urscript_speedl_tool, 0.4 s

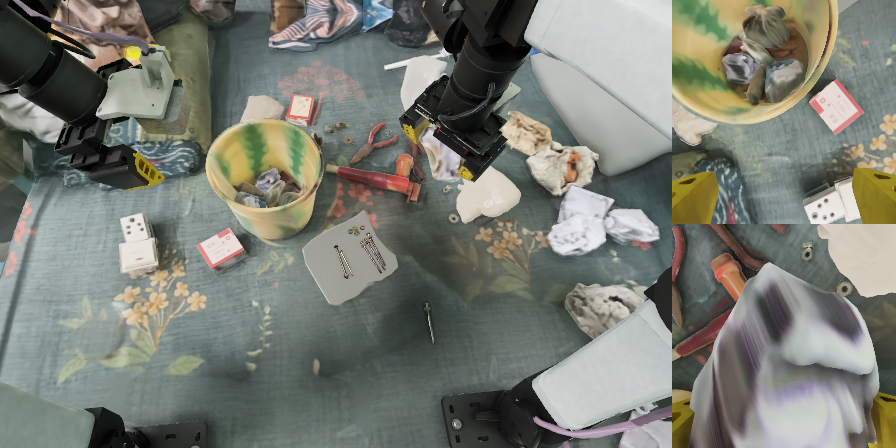R 171 380 312, 6 99 11, 73 3 -69, 72. L -197 346 273, 42 90 8, -3 10 -99, 69. Camera 552, 5 89 45, 100 -6 0

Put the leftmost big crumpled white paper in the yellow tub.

speedl(in_tool([-0.088, -0.113, -0.007, 0.13, 0.05, -0.52]), a=5) # right
rq_move(121) # right
speedl(in_tool([-0.101, 0.050, -0.074, 0.09, -0.03, 0.05]), a=5) # left
rq_move(65) # left
